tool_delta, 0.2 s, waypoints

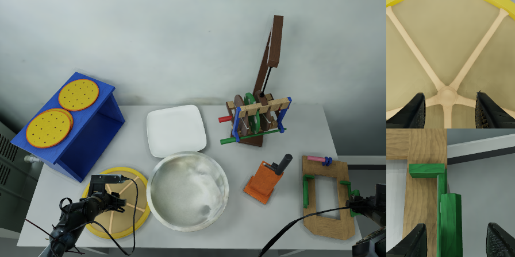R 546 888 242, 11 81 58, 98 0 -19, 42. L -295 865 247, 2 90 44, 100 0 -4, 35. Camera 944, -2 86 51, 100 2 0

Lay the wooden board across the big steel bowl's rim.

R495497506500498500499 L495499490500498500501
